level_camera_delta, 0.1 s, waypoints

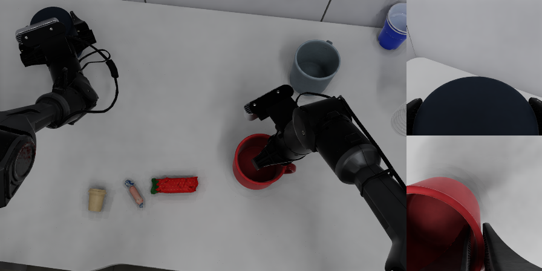R 139 781 241, -10 99 12, 86 2 51, 9. L -308 790 509, -37 28 89, 92 1 38, 86. Camera 874, 0 95 33, 100 0 0

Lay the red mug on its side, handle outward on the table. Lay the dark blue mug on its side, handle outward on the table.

R498491503503500501491 L498470498502498500459
